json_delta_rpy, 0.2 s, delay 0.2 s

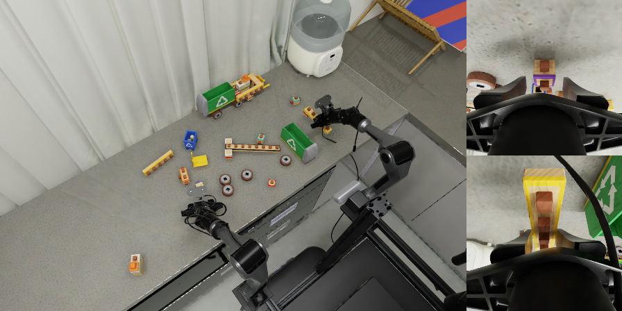R 394 -370 116, 62 -1 -78, 1 100 0, 31. L 376 285 45, 56 -25 -79, 40 92 -1, 52. Camera -135 486 1302, 43 -30 -85, -58 -81 0

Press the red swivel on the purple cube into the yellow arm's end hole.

{"right": {"grip": 0.00}, "left": {"position": {"x": 1.8, "y": -1.2, "z": -5.0}, "grip": 0.60}}
